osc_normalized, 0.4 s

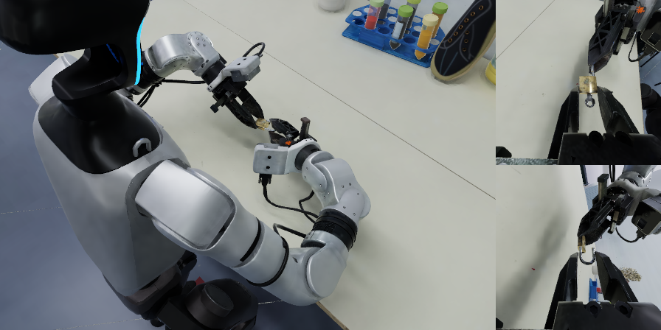R 283 -14 99, 24 94 -24, 28 17 94, 20. L 281 30 91, 13 -81 -57, -96 -24 12, 23. Camera -121 -357 669, 43 44 -79, 71 -70 0

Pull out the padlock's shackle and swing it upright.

[-0.005, 0.003, 0.001, 0.031, -0.119, 0.009, 1.00, -0.002, -0.002, -0.004, -0.036, 0.096, -0.006, 1.00]
